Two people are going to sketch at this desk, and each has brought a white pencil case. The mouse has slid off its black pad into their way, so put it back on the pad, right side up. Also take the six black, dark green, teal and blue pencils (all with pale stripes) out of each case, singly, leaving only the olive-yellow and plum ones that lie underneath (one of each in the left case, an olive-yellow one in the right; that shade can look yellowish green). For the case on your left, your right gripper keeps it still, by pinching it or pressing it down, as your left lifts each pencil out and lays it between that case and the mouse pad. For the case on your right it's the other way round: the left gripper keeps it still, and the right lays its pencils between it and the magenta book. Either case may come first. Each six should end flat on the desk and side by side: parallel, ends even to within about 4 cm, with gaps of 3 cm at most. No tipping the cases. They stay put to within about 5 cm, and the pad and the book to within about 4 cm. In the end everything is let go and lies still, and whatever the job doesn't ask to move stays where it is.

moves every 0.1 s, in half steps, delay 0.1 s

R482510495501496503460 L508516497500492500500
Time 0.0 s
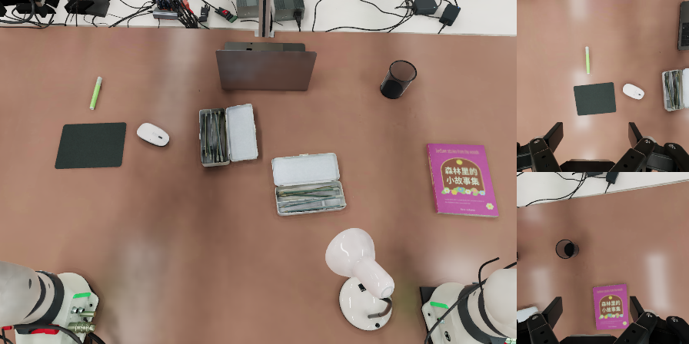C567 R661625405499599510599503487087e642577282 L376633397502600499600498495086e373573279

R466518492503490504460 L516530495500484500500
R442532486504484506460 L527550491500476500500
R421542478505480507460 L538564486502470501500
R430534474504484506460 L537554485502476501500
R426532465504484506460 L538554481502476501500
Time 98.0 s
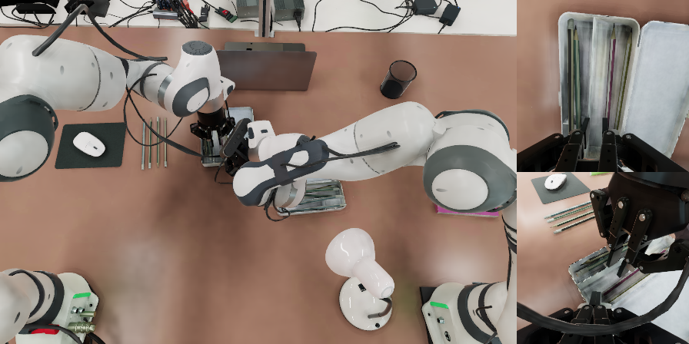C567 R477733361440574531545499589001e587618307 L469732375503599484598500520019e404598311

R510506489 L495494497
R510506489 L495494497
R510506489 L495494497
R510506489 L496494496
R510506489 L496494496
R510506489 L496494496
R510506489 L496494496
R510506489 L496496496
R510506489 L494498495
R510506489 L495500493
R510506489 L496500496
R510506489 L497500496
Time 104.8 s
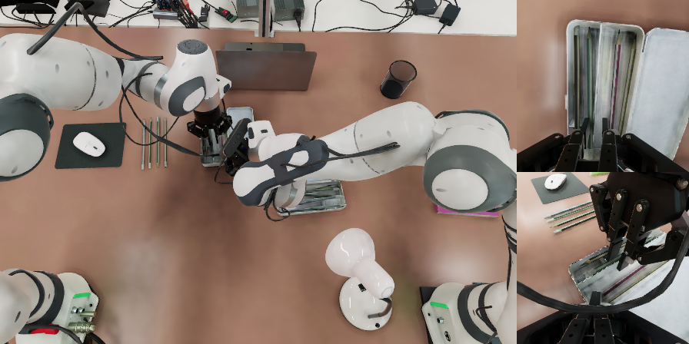C567 R477733361440574531545499589001e587618307 L467732376503599486598499520019e403597310

R510506489 L492478462
R510506489 L493478461
R510506489 L492478458
R510506489 L491478455
R510506489 L490478457
R510506489 L489478459
R509506491 L490478462
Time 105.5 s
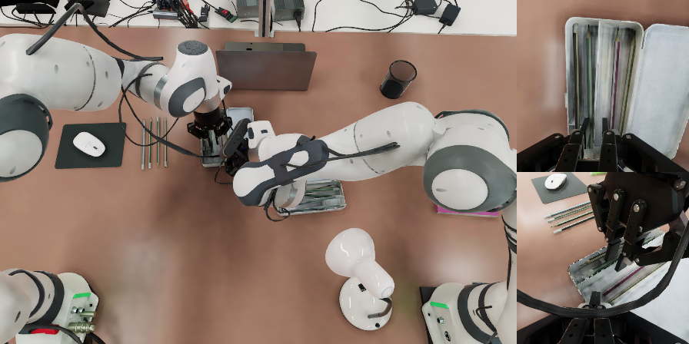C567 R477733361440574531545499589001e587618307 L467732374503599485598500519019e403597310

R511506492 L491478464
R511506492 L490478466
R509506491 L490478466
R509506491 L491480469
R511506492 L494480481
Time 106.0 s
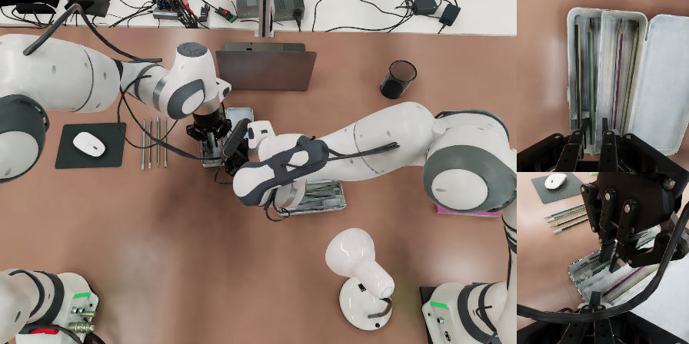C567 R477733361440574531545499589001e587619307 L467732372503599484598500519019e403596309

R509506491 L496482494
R509506491 L498488504
R511506492 L502496505
R511506492 L502502505
R509506491 L503506504
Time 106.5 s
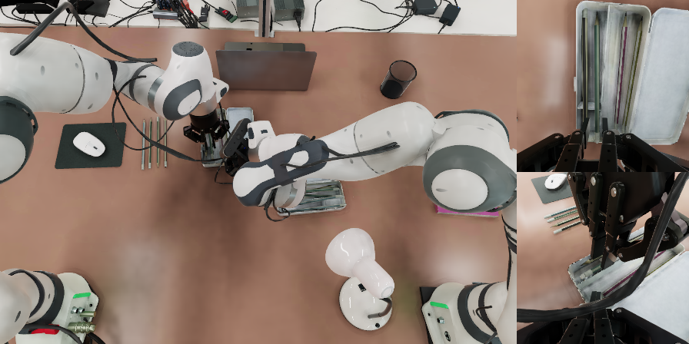C567 R477733361440574531545499589001e587619307 L466728369503599484598500519019e401593306

R509506491 L504506502
R511506492 L505506503
R511506492 L505506503
R509506491 L504506504
R509506491 L504506504
R511506492 L504506504
R509506491 L504506504
R509506491 L504504504
R511506492 L506504505
R511506492 L504502504
R509506491 L503500504
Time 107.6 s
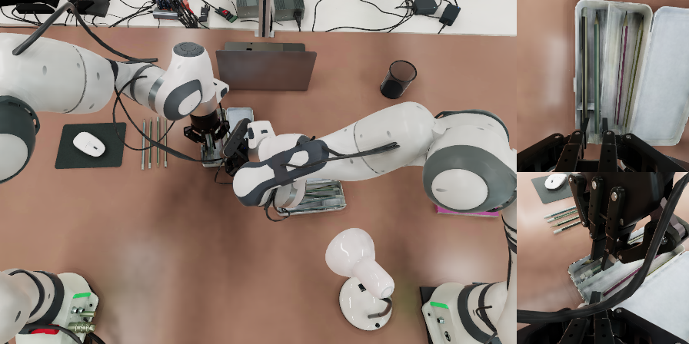C567 R477733361440574531545499589001e587619307 L466729369503599484598500519019e402593307

R509506491
R511506492
R511506492
R509506491
R509506491 L499504497499502502494
R511506492 L500508496499502502494
R511506492 L501512494499502502494
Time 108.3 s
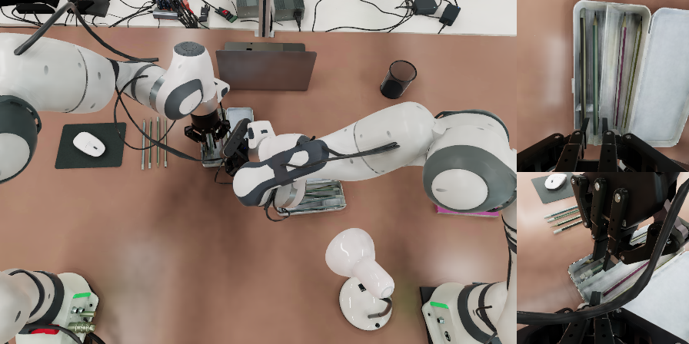C567 R477733361440574531545499589001e587619307 L466729370503599483598500519016e402594307

R509506491 L502514496
R509506491 L502514496
R511506492 L501514498
R509506491 L502512501
R509506491 L503510504
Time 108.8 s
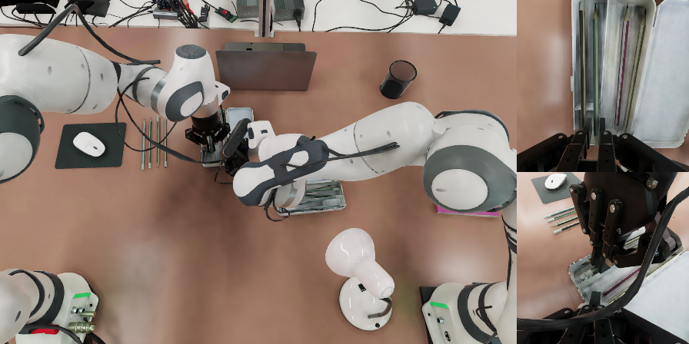C567 R477733361440574531545499589001e587619307 L466731368503598482598501519013e402594308

R511506492 L502508505
R511506492 L502506505
R509506491 L502504505
R509506491 L502504505
R511506492 L502504505
R509506491 L502504505
R509506491 L502504505
R511506492 L498504504
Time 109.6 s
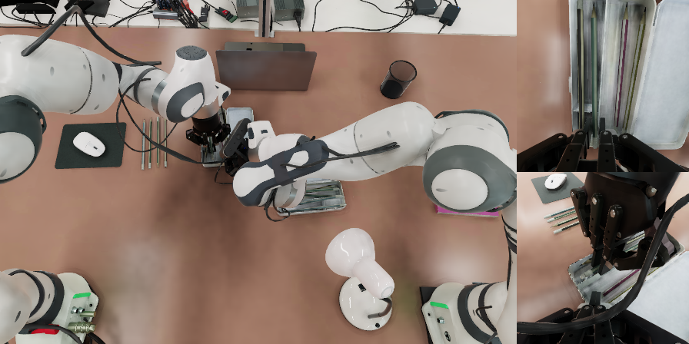C567 R477733361440574531545499589001e587619307 L467732368503598482598500519013e403595308

R509506491 L496502503
R509506491 L496500503
R509506491 L494500504
R511506492 L495500502
R511506492 L496500503
R509506491
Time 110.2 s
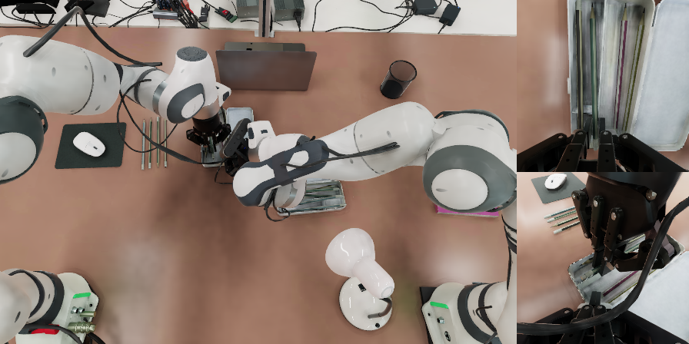C567 R477733361440574531545499589001e587619307 L467733369503598483598500518013e403595308

R509506491
R511506492
R511506492
R509506491 L500498500
R509506491
R511506492
R509506491
R509506491
R509506491
R511506492
R509506491
R509506491
R509506491 L500498500498500499487
R511506492 L500498500498500499487
R511506492 L500498500498500499487
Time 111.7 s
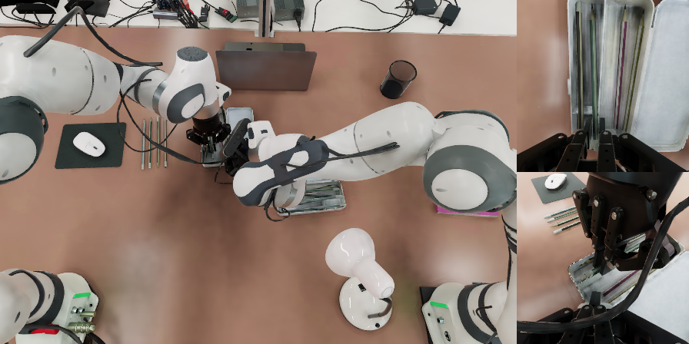C567 R477733361440574531545499589001e587619307 L467732369503599483598501518009e403595308

R509504491 L498498499498500499494
R508498493 L499486497498500499494
R508498493 L499476497498500499494
R508498493 L497454496
R508498493 L496436496
